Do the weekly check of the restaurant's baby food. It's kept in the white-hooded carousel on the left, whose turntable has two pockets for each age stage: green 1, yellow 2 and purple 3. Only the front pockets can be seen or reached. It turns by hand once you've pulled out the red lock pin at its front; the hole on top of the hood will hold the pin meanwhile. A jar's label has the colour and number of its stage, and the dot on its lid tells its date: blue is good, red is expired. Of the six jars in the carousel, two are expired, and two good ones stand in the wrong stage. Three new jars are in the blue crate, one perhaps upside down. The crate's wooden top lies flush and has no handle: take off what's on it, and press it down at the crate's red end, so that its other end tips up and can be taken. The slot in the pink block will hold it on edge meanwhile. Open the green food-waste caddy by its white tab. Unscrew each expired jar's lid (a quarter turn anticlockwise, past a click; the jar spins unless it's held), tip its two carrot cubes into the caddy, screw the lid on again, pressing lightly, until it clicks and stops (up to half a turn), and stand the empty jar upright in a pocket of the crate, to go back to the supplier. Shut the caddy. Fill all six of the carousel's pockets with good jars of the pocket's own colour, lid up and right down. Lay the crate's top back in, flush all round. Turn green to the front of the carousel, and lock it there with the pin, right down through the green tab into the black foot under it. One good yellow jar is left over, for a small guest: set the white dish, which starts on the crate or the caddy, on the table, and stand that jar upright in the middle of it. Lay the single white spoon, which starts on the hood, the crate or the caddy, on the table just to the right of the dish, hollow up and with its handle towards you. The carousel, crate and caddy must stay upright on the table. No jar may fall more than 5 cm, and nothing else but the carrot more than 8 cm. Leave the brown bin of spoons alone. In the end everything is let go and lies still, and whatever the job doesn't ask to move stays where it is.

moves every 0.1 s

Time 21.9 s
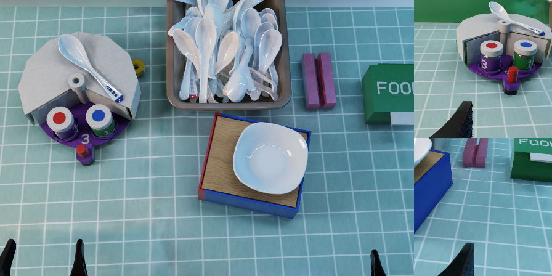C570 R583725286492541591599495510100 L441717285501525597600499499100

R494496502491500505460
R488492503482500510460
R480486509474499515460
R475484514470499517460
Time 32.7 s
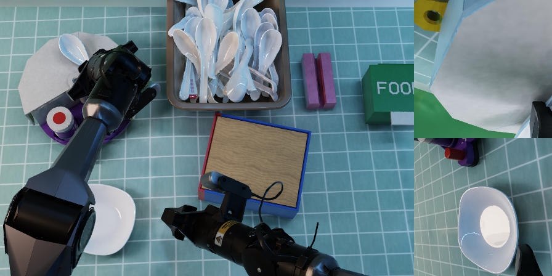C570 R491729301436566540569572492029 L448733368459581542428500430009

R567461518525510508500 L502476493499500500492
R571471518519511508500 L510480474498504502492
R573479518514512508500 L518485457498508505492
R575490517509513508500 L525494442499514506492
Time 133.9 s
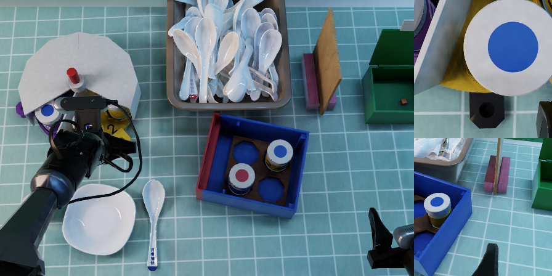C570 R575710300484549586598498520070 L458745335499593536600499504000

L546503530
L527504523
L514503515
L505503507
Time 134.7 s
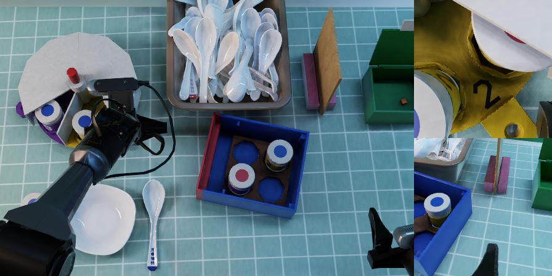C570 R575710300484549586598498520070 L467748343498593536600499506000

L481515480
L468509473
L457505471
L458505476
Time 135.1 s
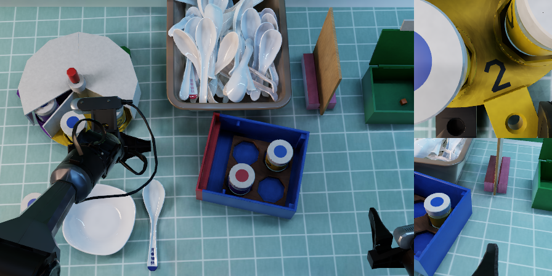C570 R575710300484549586598498520070 L459750335499593537600499506000

L464505483
L475504490498500501500
L481502494
L490478496508504500500
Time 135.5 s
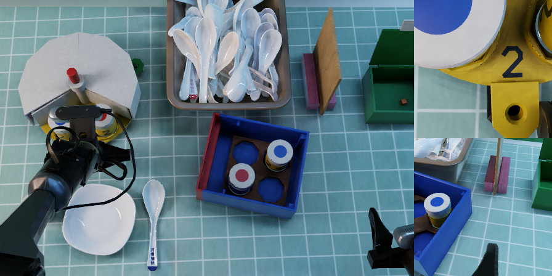C570 R575710300484549586598498520070 L451750332498593536600500505000

L496453498517507500500
L502447495528511499500
L505453492535514499500
L504474493525510500500
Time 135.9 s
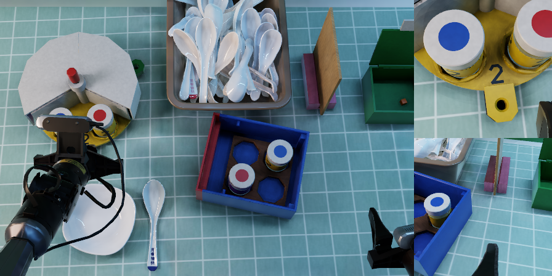C570 R575710300484549586598498520070 L451735329505579562600500493000

L502488498513505500500
L500495501504501499500
hold
hold
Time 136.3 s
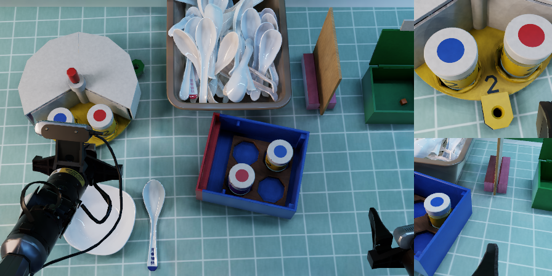C570 R575710300484549586598498520070 L452733329507574567599501489000

hold
hold
hold
hold
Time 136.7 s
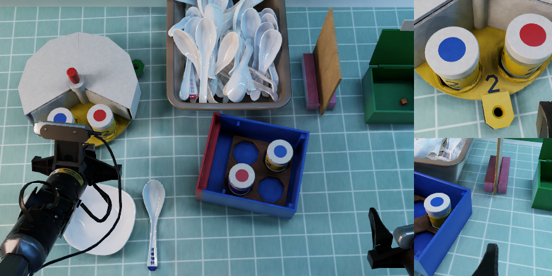C570 R575710300484549586598498520070 L452733329507574567599500490000

hold
hold
hold
L501497511495498503540
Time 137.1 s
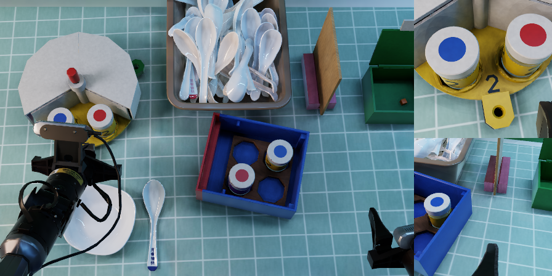C570 R575710300484549586598498520070 L451733329507574567600500490006

L502494522489496506540
L503492533482495506540
L505492535477495505529
L506495529477497501515
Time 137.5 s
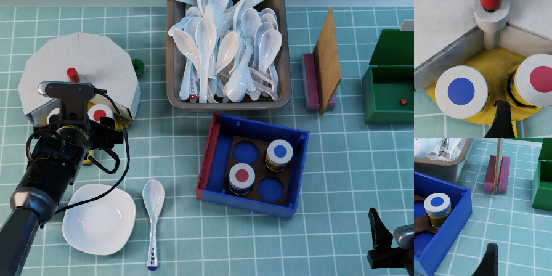C570 R575710300484549586598498520070 L452729341499584554600504496057

L506497523478499498505
L504500514484500498500
L502501508488500498500
L501502502493500499500
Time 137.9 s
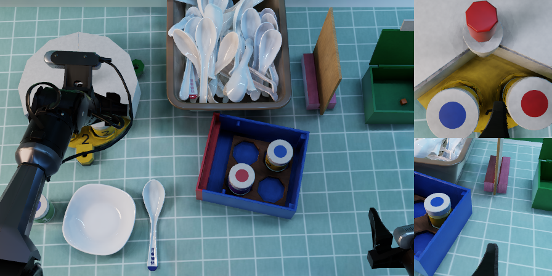C570 R575710300484549586598498520070 L453728347501592540600500496059

L501502500496500499500
L500502499
L500502500
hold
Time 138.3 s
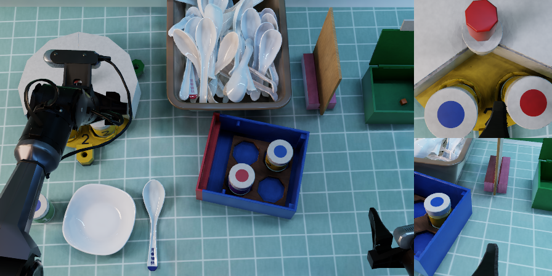C570 R575710300484549586598498520070 L453728347502592538600499496059

hold
hold
hold
hold
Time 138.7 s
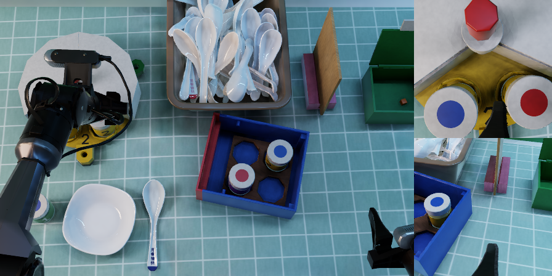C570 R575710300484549586598498520070 L453728347502593537600499496059

hold
hold
L501511501
L502521501499500501500
L502528501
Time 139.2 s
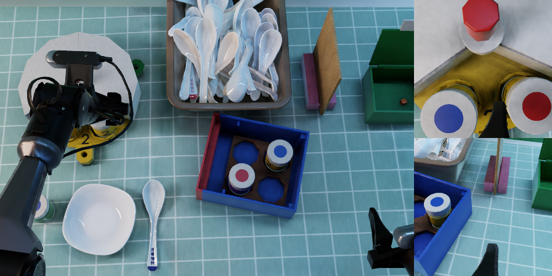C570 R575710300484549586598498520070 L453732347502593536600499496059

L501531500
L501527500
L501522500
L501513500
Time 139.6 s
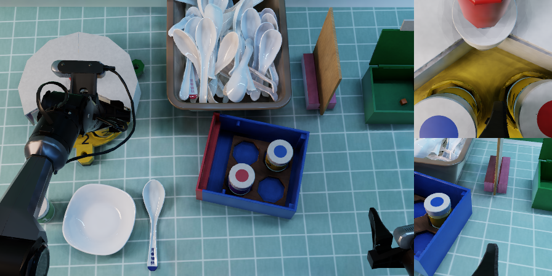C570 R575710300484549586598498520070 L453740347502593535600499496059

L501507500
L501504500
L501503499
L501503499
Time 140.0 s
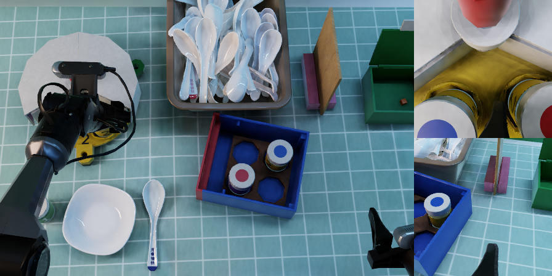C570 R575710300484549586598498520070 L453740347502593536600500496059

L501502499
L501501499500501500460
L501501499500501500460
L501500500500500500460
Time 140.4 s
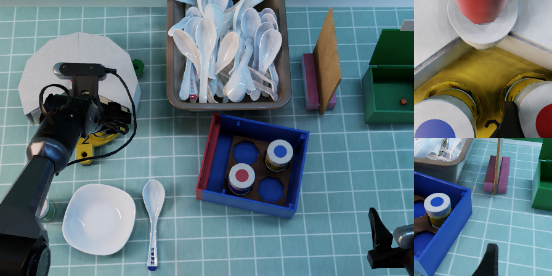C570 R575710300484549586598498520070 L453741347501593536600500496046

L500500500500500500460
L500500500500500500460
L501481499
L501463498
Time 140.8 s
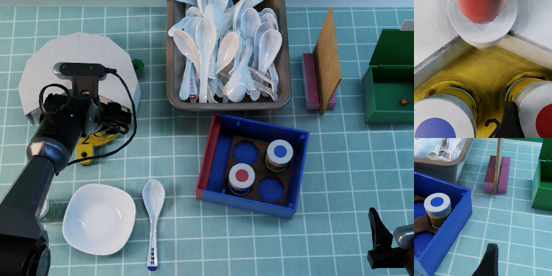C570 R575710300484549586598498520070 L453740346501594535600500496046

L513447487501509497490
L525437478504517493490
R484500504506491497500 L539440466508527489490
R467499509511481493500 L548446458510532487490
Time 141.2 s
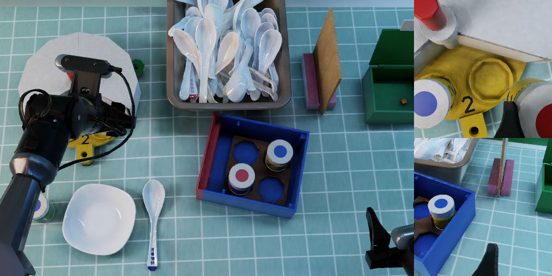C570 R572709300480546586597497525070 L461722339515591538597494477046

R446499514517472488500 L555455454512536487490
R433498517521466485500 L559459455514537487490
R425497519525466486500 L565465460515538487490
R421495519527467488500 L570468465516539487490
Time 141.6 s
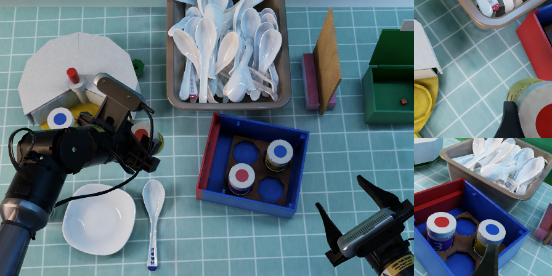C570 R550710306454533582580474555070 L481711325544581538577487437046

R428495516525472492500 L575476474515538487490
R435493514523476497500 L578481480515537486490
R452492511517483500500 L572486486514532487490
R466491507513488502500 L565488491513527487490
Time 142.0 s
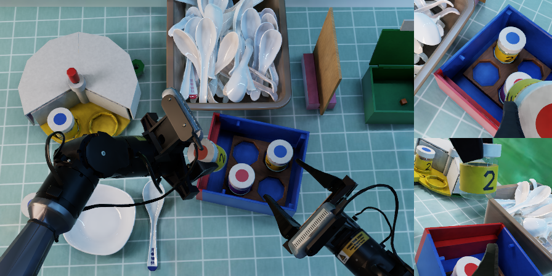C570 R531710310435518574563458566070 L504708318568569525543490410046

R482494503508493501500 L548488496510518489490
R492497500504497500500 L534488499508512492490
R497498499 L519488502505506494490
L510489503503502496490
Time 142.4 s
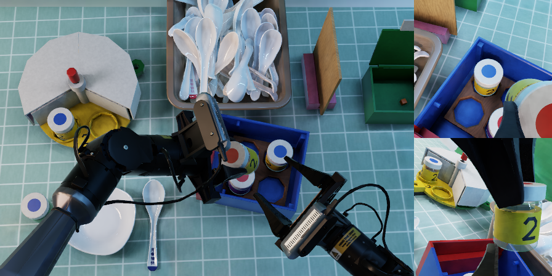C570 R527709311432515572560456566070 L514708317575563519530494405046

L505490503502501497490
L503490502502500497490
L503490502502500497490
L503490502501500497490
